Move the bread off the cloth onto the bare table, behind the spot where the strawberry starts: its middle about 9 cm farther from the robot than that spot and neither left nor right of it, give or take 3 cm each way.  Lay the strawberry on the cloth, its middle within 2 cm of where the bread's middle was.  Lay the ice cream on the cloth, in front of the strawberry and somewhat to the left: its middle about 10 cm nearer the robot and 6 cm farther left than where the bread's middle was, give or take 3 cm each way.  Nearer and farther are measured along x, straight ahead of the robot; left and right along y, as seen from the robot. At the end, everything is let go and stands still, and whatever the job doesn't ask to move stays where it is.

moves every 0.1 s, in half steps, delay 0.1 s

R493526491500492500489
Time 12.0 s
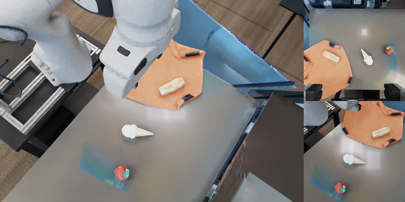C568 R500626324499600501443500418078e406546392

R488552483500482502489
R476600465500468502500
R467642452500456504506
R460672447502448504500
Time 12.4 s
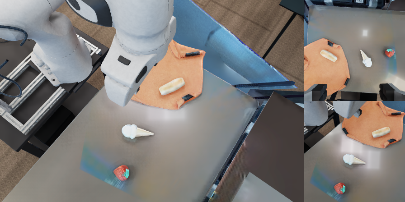C568 R499630323499600501448500415066e406546391

R458684445501444506500
R461682449501444506500
R465678452501444506500
R474650463501454506500
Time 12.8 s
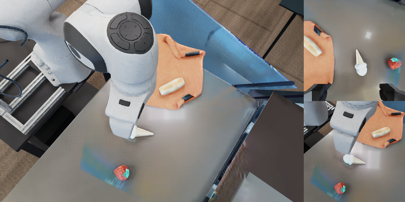C568 R493656314498600500474499403066e419541379

R481624474501462506500
R488582483502474504500
R493546491500484504500
R497520494500490502500
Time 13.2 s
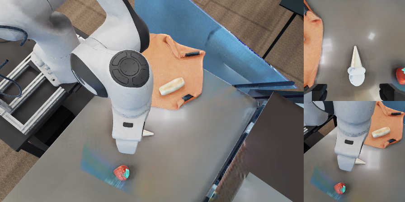C568 R490673311495600501490500400066e433539367

R501506494498494500500
R501502494
R501502494
R498504496
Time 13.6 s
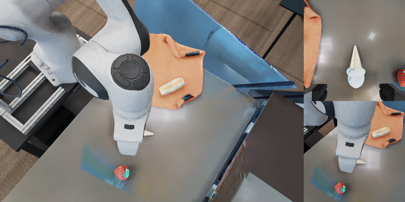C568 R490674310495600500492500400066e435539365

R498504498
R498504500
hold
hold
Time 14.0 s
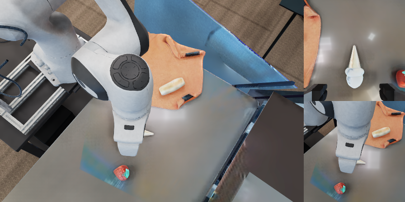C568 R490675310495600500494499400066e435539365

hold
hold
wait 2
R498524498
R496548496500500502500
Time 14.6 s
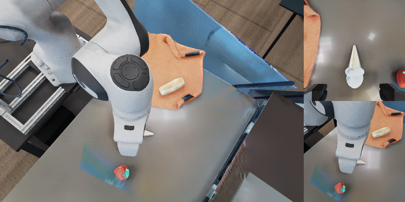C568 R490675310495600500494499400066e437539364

R494574497502500504500
R494594499503498506500
R496592502503498506500
R500586500
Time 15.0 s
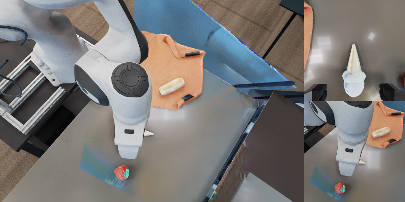C568 R489682309495600499494499400066e443540359

R504564496
R509546495
R513528495
R512514497
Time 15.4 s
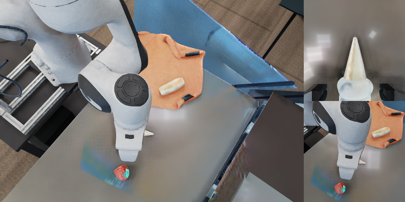C568 R488693309492600500495499400066e454544351

R512506499
R512502501
R512500503
R512500503
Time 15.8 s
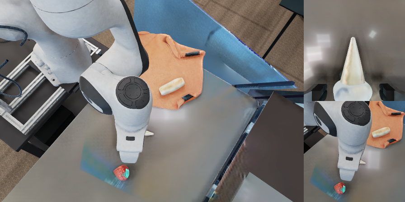C568 R488694309492600500495499400066e456545350

R510502503
R506502503
hold
hold
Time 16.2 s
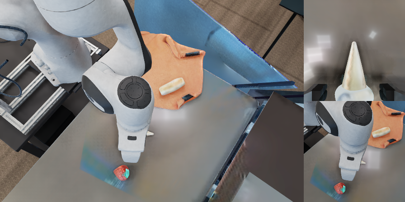C568 R489694309493600500494500400066e457545350

hold
hold
hold
R500498500500500500460
R500498500500500500460
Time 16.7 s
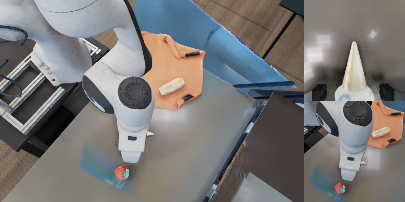C568 R489694309493600500494500400059e457545350

R500498500500500500460
R500498500500500500465
R500498500500500500465
R500498500500500500465
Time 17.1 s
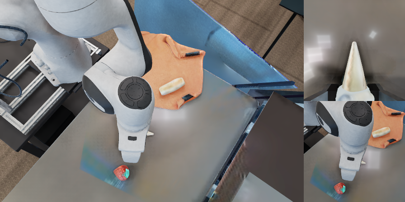C568 R489694309493600500494500400035e456545350

R500472502
R500446504
R509420545
R519400585
R526414632
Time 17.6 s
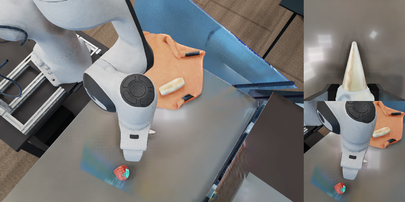C568 R491689311492600501495501400035e452543354

R528434666
R524460682
R522476684496504500490
R522484678496506500490
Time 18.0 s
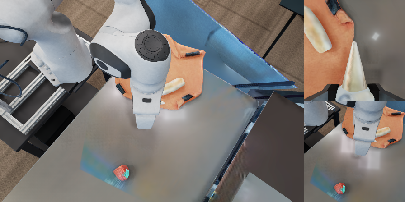C568 R498681329493600501497501400035e442539365

R523488672498508500490
R521496657498508500490
R520504645498508500490
R511526616498508500490
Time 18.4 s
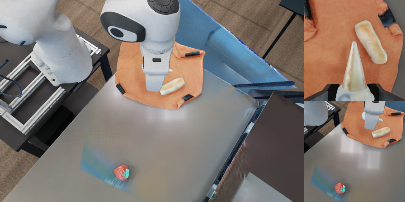C568 R504680358493600501497500400035e439539372

R508546591498508500490
R502564553498508500490
R499574526500508500490
R499566510500506502490
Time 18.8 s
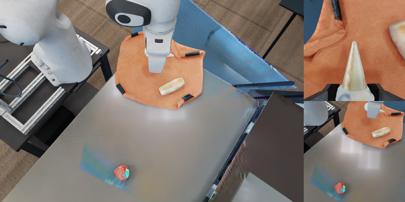C568 R505685372494600500497500400035e445539374

R502554502
R504534498
R507520495
R507510493498506498490
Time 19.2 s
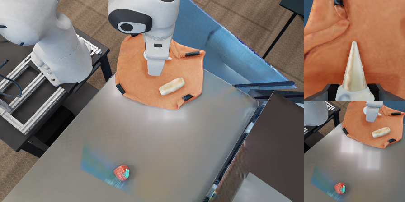C568 R505692374492600500496500400035e456542372

R505504492498506496490
R505502492498504496490
R503502492
R501504494
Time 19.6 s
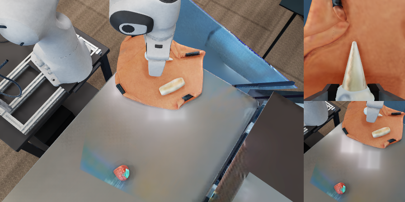C568 R506692373492600500496500400035e457542371

R498504496
R496502498
hold
hold
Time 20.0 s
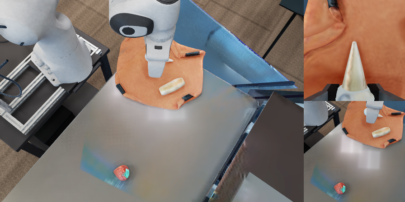C568 R506693373493600500494499400035e458542371

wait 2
R498498502500500500523
R498498502500500500523
R500476500500500500523
R502454500500500500505
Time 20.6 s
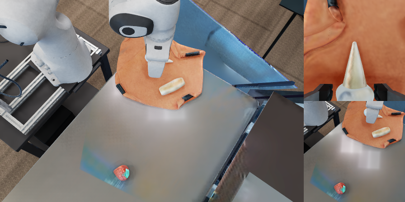C568 R506693373493600500494499400055e457542371

R510416487500488498500
R517384474500472498500
R533386437500450496500
R547398407503434492500
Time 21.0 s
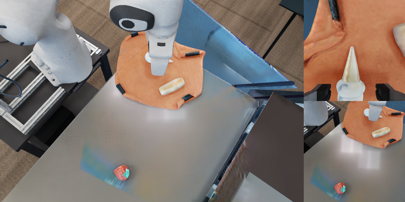C568 R508685370494600499500499400056e448540373

R553432385505428492500
R554462377504428496500
R546486396504438500500
R539498420502448502500
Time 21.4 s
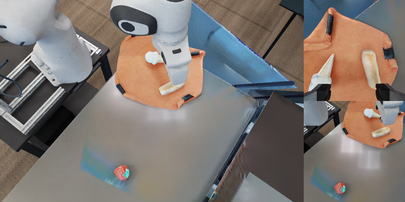C568 R515674354502600499532498405056e438539372

R529504455502464504500
R521506478501478506500
R515504492501486506500
R511502495502490504500
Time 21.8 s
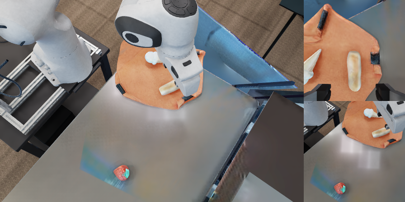C568 R518674347502600499546498411056e442539369

R508500497502492504500
R508498497502494504500
R506498497502496504500
R504498498
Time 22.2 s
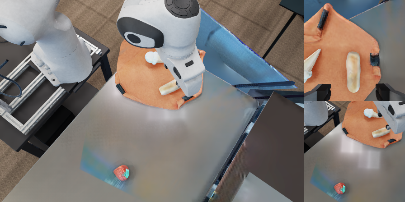C568 R519674347501600499548498412056e443539369

hold
hold
hold
hold
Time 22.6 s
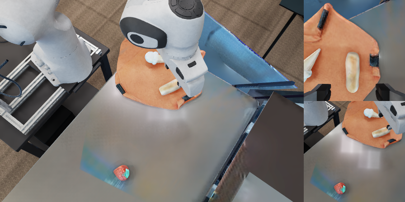C568 R520674346500600499549499413056e443539369

hold
R498526502
R498550504
R498578504502500498500
R502598504
R502598504
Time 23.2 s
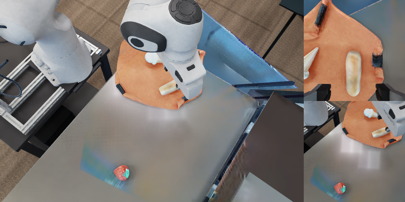C568 R519678347499600500549500413056e447540368

R504590504
R508568503
R512548503
R514528504
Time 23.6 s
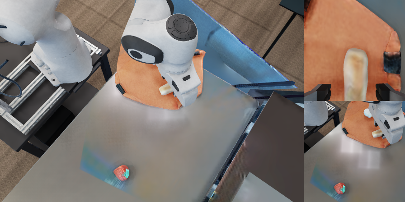C568 R517691347498600501549502413056e462544363

R511514505
R511504505501502494500
R509500507501502494500
R509500507501502494500
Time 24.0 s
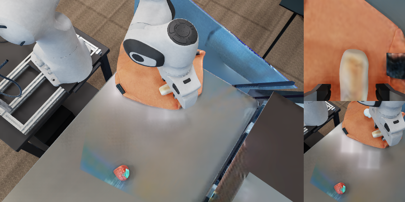C568 R518694346497600501549502413056e466546362

R508500505
R504500504
R500502502
hold
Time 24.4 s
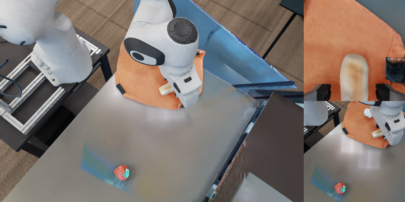C568 R519694347499600501549501413056e467546363

R496502500
R496500500
R496500502
hold
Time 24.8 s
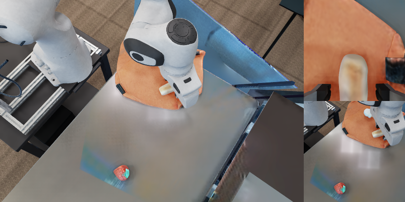C568 R519694347500600501548501413056e467546362

hold
hold
hold
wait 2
R500498500500500500460
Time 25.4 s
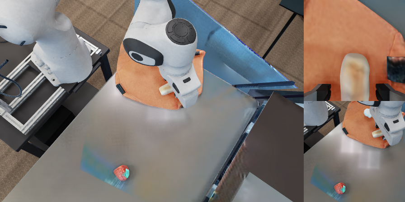C568 R519694347500600501548501413056e467546362

R500498500500500500460
R500498500500500500460
R500498500500500500477
R500498500500500500477
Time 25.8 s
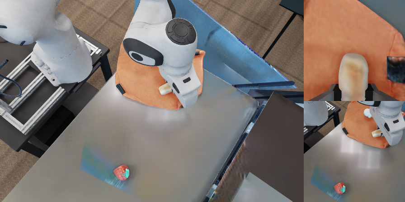C568 R519694347500600501548501413023e467546362

R500498500500500500477
R500470498
R498442496
R487418452
R474404411
R461420363
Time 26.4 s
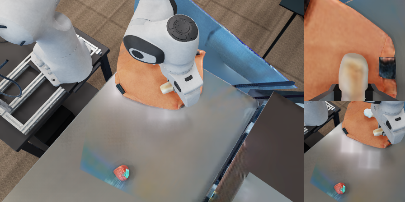C568 R520689345501600501548501413023e461544363

R450444335
R449472325
R453490324499496506490
R461498323499496506490
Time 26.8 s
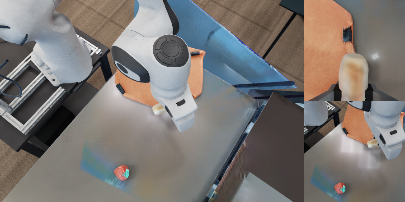C568 R514680325503600501547499412023e451541362

R466504321499496506490
R468510319501498508490
R470514318503498508490
R473522324503498508490
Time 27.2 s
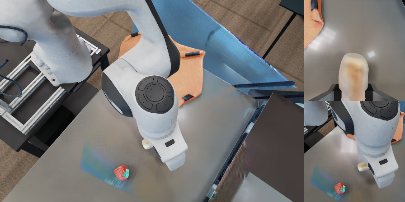C568 R506678297503600498548497412023e452543354

R476530332503498506490
R481552359503498506490
R485570384505498507490
R494582423505498507490
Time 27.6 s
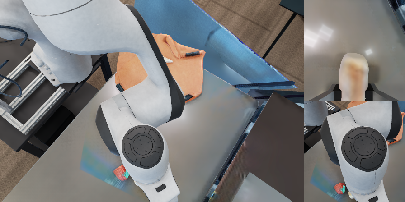C568 R501680275503600497548496412023e458547345

R503586452505498507490
R509574473504498504490
R512560481
R510540483
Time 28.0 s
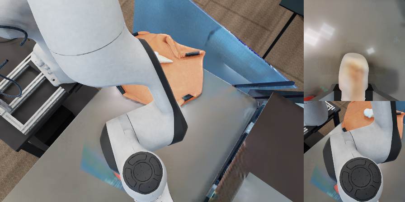C568 R500690269501600500549499413023e464553337

R506524481
R504514480
R504510482
R504508484
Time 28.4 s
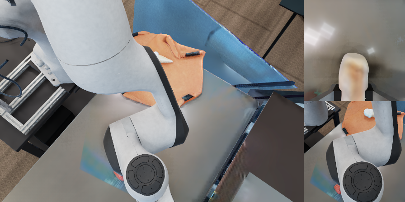C568 R501693269501600500549500413023e466555335

R504510484
R504510486
R501510490
R501506494
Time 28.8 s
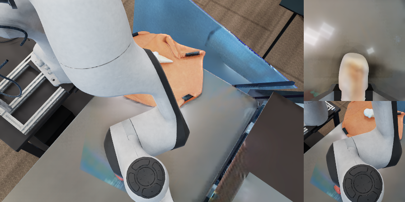C568 R501693267501600500549499413023e466556334

hold
hold
R500496502
R500496504
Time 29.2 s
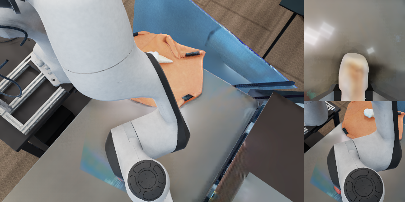C568 R501694266501600500549499413023e467557333

R500496504
R500496504
R500496504
R500496504
R500496504
R500496504
R498496504
R498496504
R498496504
R498498504
R498498504
R498500504
R498500504
hold
R498500502500500502526
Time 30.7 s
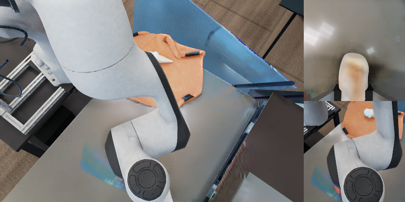C568 R501694267501600500549499413023e467556334

R500498500500500500526
R500472500500500500525
R500444500500500500505
R480406514
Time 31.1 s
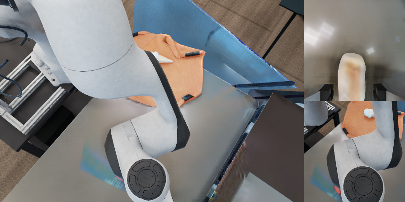C568 R502693267501600500549499413050e466555335

R459376528
R421390558500502504518
R392416583500504504518
R394452585500504504511
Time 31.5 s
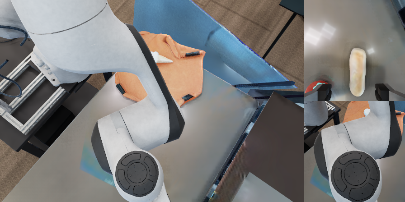C568 R498680268501600500550500413055e458549341

R409478578
R444490552
R471494525
R489496505
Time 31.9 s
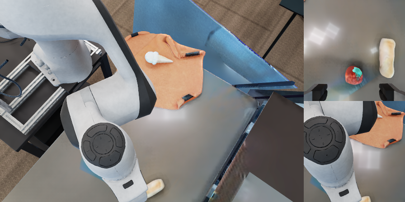C568 R484675280500600503550502413065e446542352

R495498493494502501500
R497500490494502501500
R497500490494502501500
R497500490
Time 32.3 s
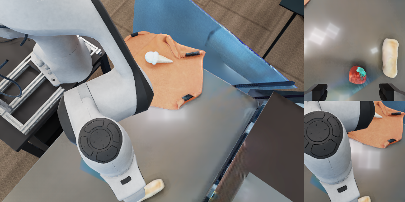C568 R483674281500600502550502413065e444541353

R499500492
R498502496
hold
hold
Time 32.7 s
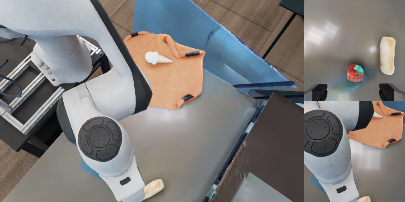C568 R483674280500600500549500413065e444541353

hold
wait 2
R501526494
R501552490
R499580490
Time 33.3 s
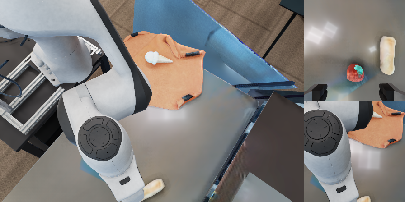C568 R483675280500600499549500413065e445542352

R501600492
R505600494
R507592493
R507568491
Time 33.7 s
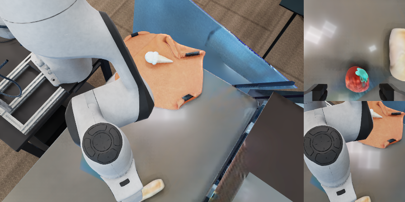C568 R481686281499600499547499412065e453546345

R510550485
R510530485
R512516485
R511508487
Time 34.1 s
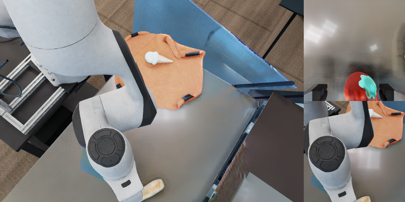C568 R481693281498600499548500412065e458549340

R511506489
R511506491
R511506491
R509506491
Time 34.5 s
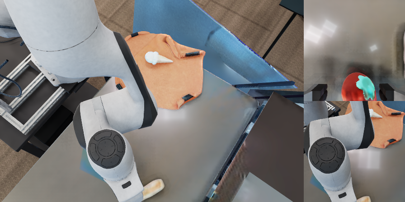C568 R481694280499600499548500412065e458550339

R507504495
R502504496
hold
hold
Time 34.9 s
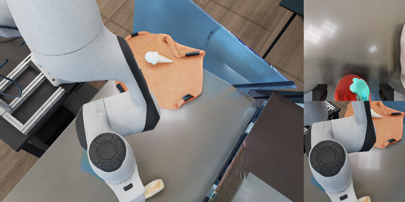C568 R483694279500600500549500413065e459550338

hold
R500498504
R500496504
R500496504
R500496504
R500496504
R500496502
R500496502
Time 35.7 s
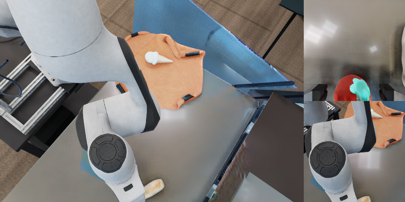C568 R482695279499600500549500413065e459551338

R500496502
R500496500
R500496500
hold
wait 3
